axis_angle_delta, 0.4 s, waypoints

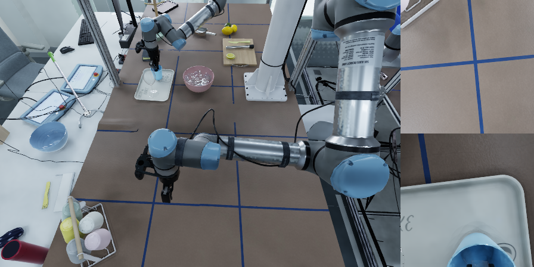R 713 -69 82, 0 0 -100, -17 -99 0, 22. L 494 806 232, 3 1 -100, -8 -100 -1, 88. Camera 366 1113 1017, 3 -58 -82, -100 -4 -1

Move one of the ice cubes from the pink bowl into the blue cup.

right position: -0.2 0.2 -0.8; rotation: -0.81 0.20 -0.55 0.3; gripper: 3.7
